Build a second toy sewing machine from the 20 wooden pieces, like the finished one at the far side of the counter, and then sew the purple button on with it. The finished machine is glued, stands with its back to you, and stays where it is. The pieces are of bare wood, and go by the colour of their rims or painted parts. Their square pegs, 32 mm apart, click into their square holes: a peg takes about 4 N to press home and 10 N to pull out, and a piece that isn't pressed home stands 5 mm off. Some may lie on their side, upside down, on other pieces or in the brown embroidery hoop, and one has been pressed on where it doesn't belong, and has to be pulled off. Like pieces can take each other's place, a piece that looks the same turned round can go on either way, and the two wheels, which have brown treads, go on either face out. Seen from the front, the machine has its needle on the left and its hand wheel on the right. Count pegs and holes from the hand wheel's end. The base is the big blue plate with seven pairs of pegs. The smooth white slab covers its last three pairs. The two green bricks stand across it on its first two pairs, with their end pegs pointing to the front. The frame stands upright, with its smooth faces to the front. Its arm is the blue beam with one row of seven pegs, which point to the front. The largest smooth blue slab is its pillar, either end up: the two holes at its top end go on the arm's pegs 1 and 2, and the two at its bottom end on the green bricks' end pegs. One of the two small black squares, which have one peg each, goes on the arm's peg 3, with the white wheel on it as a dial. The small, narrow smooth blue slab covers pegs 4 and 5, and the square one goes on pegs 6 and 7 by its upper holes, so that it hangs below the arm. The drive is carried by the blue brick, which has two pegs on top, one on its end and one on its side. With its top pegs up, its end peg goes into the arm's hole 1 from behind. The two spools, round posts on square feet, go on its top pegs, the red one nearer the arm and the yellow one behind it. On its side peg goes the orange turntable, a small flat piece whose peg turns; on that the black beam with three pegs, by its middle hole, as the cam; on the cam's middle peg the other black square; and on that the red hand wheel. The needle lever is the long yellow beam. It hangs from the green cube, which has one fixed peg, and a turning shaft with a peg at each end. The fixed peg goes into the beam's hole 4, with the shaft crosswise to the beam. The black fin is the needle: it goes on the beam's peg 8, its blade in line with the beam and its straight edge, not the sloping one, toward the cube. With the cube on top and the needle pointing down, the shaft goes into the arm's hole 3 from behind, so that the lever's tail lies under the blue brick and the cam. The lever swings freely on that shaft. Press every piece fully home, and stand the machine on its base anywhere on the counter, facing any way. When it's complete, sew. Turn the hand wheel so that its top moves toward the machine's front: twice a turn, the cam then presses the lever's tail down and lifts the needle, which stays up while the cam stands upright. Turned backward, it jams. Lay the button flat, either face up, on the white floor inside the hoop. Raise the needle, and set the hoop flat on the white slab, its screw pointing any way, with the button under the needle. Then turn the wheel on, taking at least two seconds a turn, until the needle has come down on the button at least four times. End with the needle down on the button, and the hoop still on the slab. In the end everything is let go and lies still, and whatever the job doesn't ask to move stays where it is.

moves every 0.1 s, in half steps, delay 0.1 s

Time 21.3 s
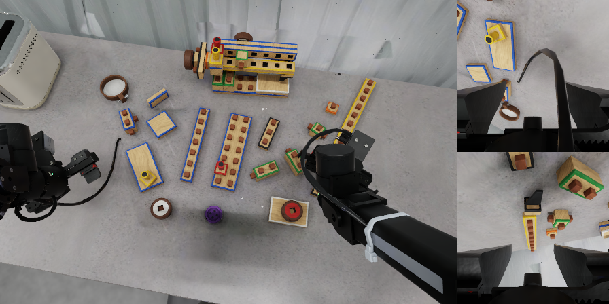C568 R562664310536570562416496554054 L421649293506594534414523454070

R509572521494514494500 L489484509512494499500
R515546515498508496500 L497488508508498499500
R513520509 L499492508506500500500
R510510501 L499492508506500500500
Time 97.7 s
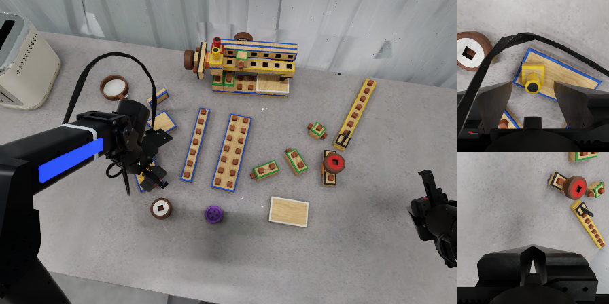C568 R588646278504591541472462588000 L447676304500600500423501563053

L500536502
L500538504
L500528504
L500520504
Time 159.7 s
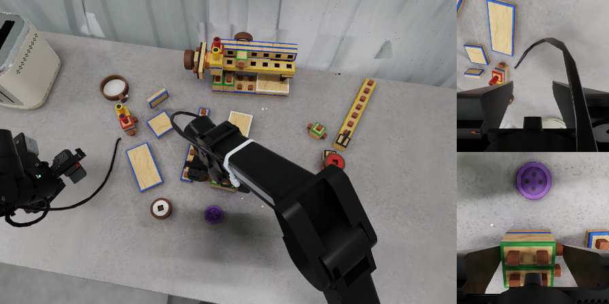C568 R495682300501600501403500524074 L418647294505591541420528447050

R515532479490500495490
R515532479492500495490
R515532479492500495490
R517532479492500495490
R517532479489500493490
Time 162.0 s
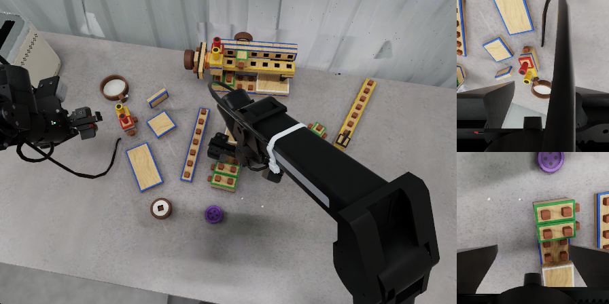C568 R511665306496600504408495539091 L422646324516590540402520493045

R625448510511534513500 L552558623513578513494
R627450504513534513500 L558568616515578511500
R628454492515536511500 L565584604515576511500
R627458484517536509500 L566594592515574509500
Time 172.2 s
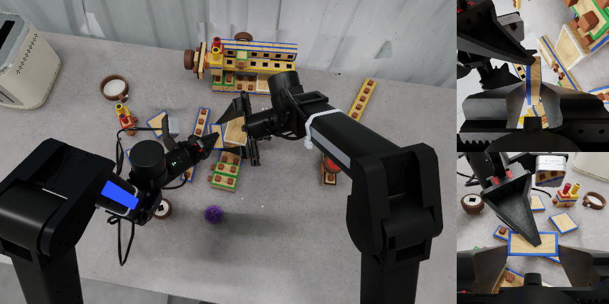C568 R492659322418557500486480597063 L492658323570525567457589513024

R496492498 L478494477
R487504509494504496490 L448488467496496502500
R475516518487510487490 L425486463492494507500
R452544537476528464490 L395498493481482515500
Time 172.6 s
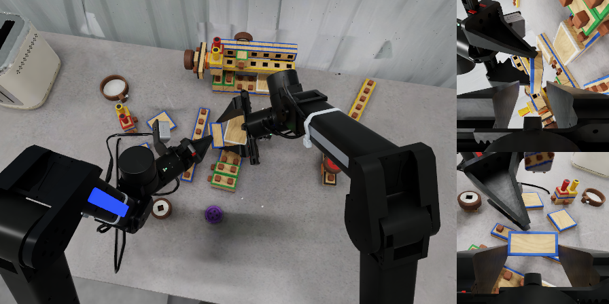C568 R491660325420560501488482598063 L483655319568526569455589510034

R435566548464546446490 L377514522469470522500
R437576542468554444490 L365524521458462527500
R452580527473554450490 L358526509452460527500
R481566513484536469490 L357520483448460528500
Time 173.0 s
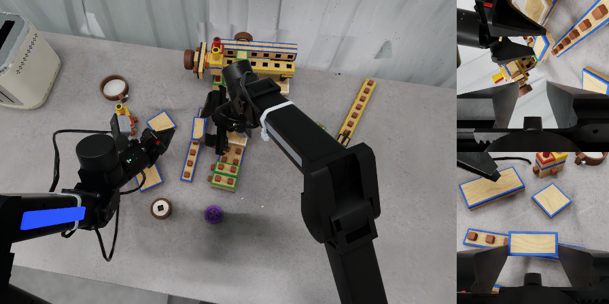C568 R479671333441581508508496600063 L462654323550544574446583487034

R502550502491518487490 L359514461448462526500
R510524499496508498490 L371504432445464522500
R506510502 L380496416445466520500
L401488402449472517500
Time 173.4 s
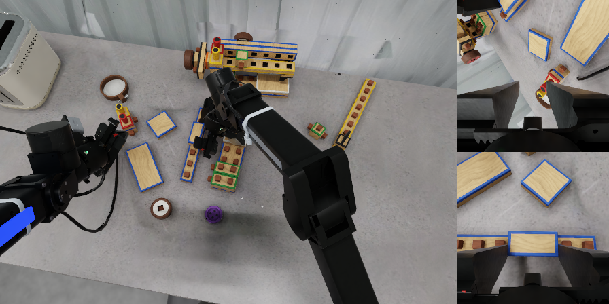C568 R478679334451586510519500598063 L437653317524571567444566450034

L415484395451476515500
L442484404459482511500
L456486415466486508500
L476490437476490504500
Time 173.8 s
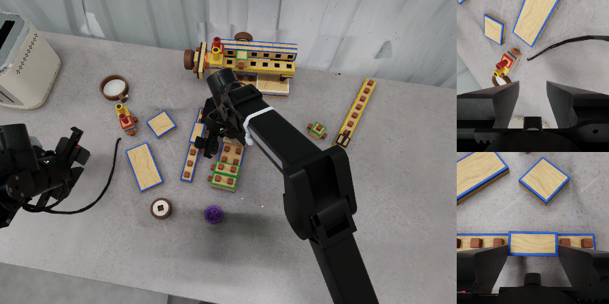C568 R478679334451586510520500598063 L422648301508587550448546428034

R498498498 L483492455482494503500
R498496500 L492498474490498501500
L495500486494500500500
L499500492
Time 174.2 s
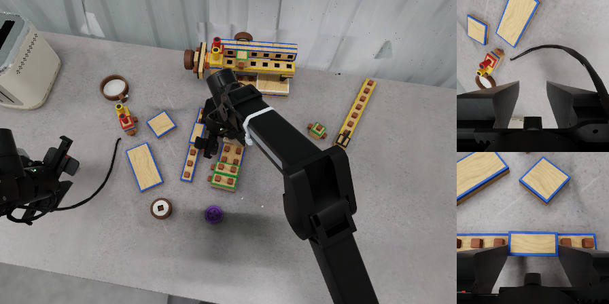C568 R478679334451586510520500598063 L419647295505590542451539422034

L500500494
L500500496
hold
hold
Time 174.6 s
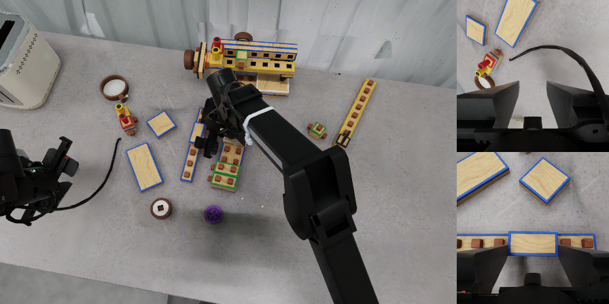C568 R478679334451586510520500598063 L419647294505591542450539422034

hold
hold
hold
hold
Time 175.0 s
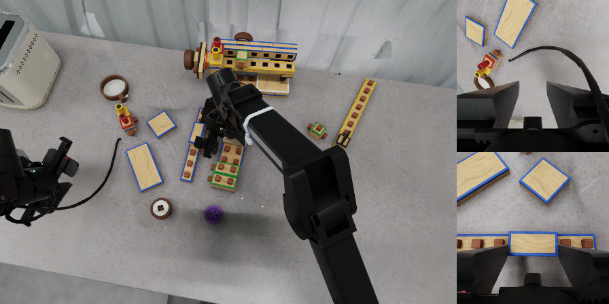C568 R478679334450586510520500598063 L419647294505591541450538422034

R498502500
hold
R498504500
R500506500
R500508500
R500510498
R500510498
R500510498
R502512498
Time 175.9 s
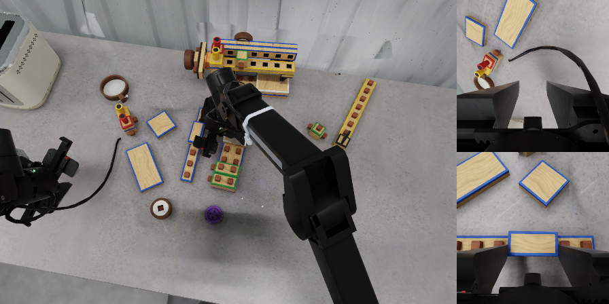C568 R478679334450586510520500598063 L419647294505591541450538422034

R502512498
R502510500
R502506500
hold
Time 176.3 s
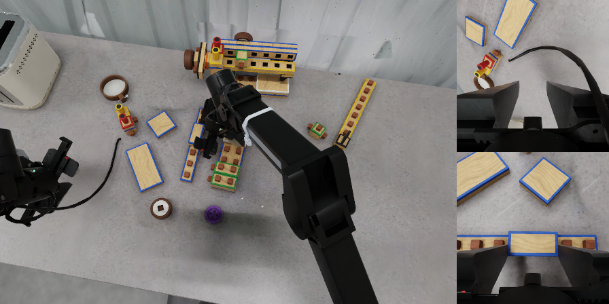C568 R478680334450586510520500598063 L419647294505591541450538422034

R500502502
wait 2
R500504500
R502504500
R502506500
R502510500
R502508500
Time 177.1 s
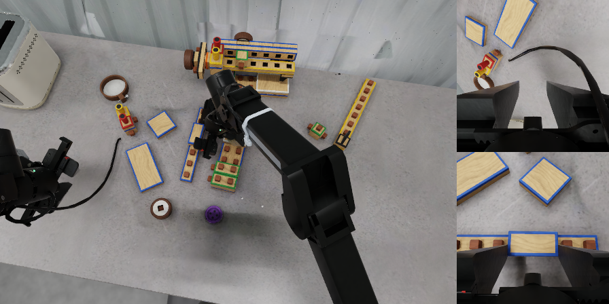C568 R478681334450586510520500598063 L419647294505591541450538422034

R502506500
hold
hold
R512520493496502494490
R521538485491502489490
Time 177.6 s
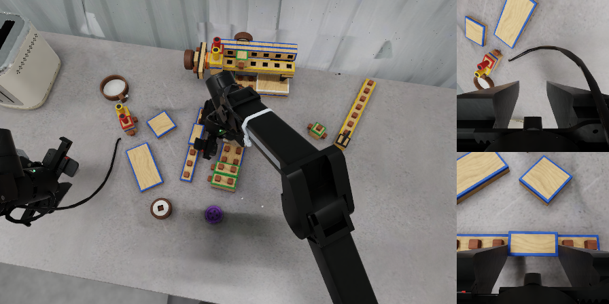C568 R478681334450586510520500598063 L419647294505591541450538422034

R531552478489504483490
R540566471487504479490
R550578465484506473490
R557592456480506467490
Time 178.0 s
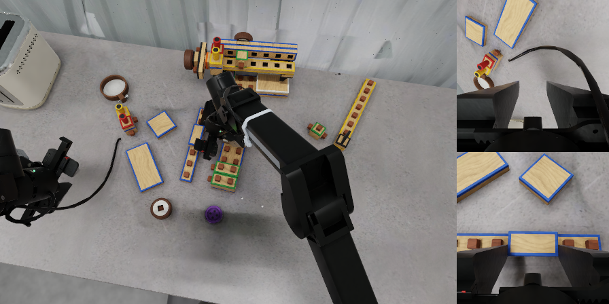C568 R478683334450586510520500598063 L419647294505591541450538422034

R555584456480506467490
R553578460482506469490
R553578460482506469490
R553578460482506469490
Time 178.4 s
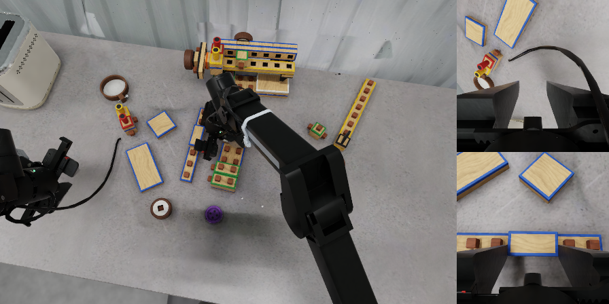C568 R478683334450586509520500598063 L419647294505591541450538422034

R553578460482506469490
R553578460482506469490
R553578460482506469490
R553578460482506469490
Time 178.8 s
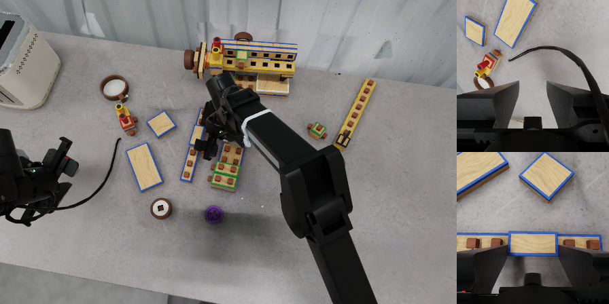C568 R478683334451586509520501598063 L419647294505591541450538422034

R555578460482506469490
R555578460482506471490
R525532484493502486490
R492484507504500502490
R494492502502498502514
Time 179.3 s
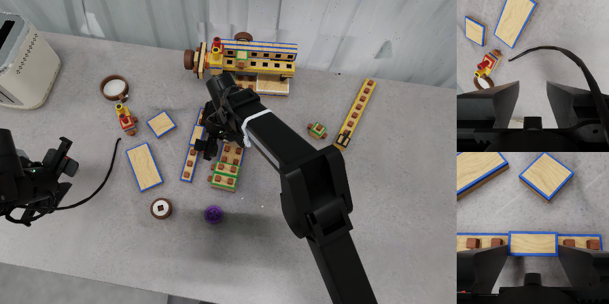C568 R478683334450586509520501598063 L419647294505591541450538422034

R500498500500500500507
R510482495500500498506 L501504516498502504506
R520466493 L504508532495504508506
R554436504506498498500 L519518569493510518518
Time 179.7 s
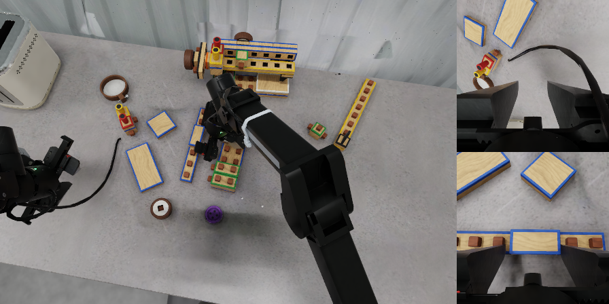C568 R479683332451587508520502598070 L419647296504592540449536422038

R583414517512496497500 L531526598492514525515
R620414522518494493500 L548538613494516530526
R636422519521492491500 L558546614494514532518
R641432505523490486500 L573558605498514532524
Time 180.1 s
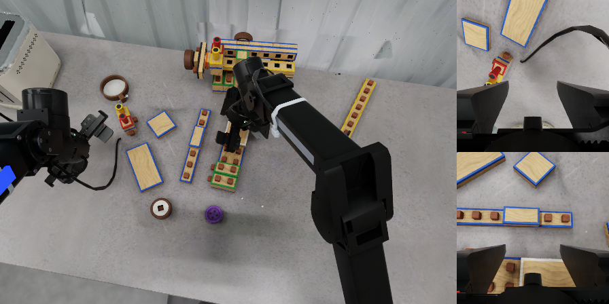C568 R495669335453587514519495598070 L426653314494594534435522427066

R642434499523490484500 L581562597500514532515
R642436489525488482500 L588570582502514530508
R641440481525486480500 L591574574506514530500
R640446467523486478500 L582574557506510526500
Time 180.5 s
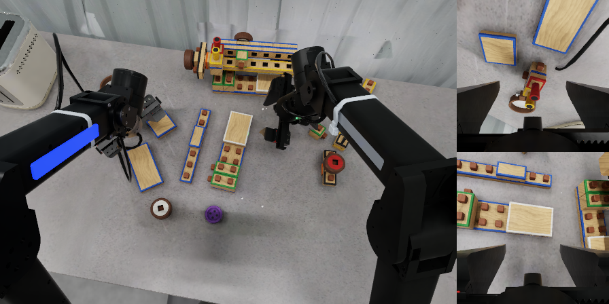C568 R522658334459588523514481597070 L443666331480591536424508436085

R640448459522488476500 L571572545507508522500
R637452443522488474500 L536556532505504514500
R634456435522486472500 L511544521503500508500
R627462423520484469500 L497522512
